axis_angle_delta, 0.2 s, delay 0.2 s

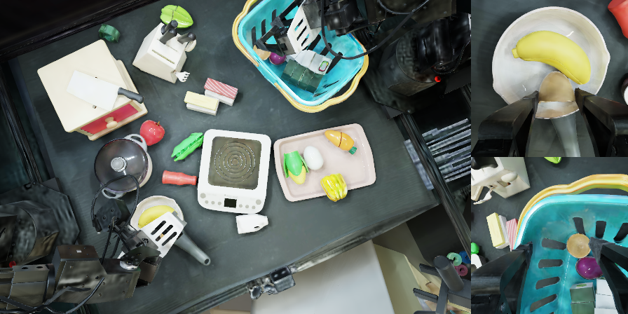R 167 -173 129, 45 56 -69, 51 -80 -32, 61. L -122 191 32, 18 -12 -98, 33 -93 18, 39. Camera -105 26 714, 11 -6 -99, -40 -92 1

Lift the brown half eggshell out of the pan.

right position: 0.0 0.0 0.0
left position: 0.0 -0.1 0.2; gripper: 0.0
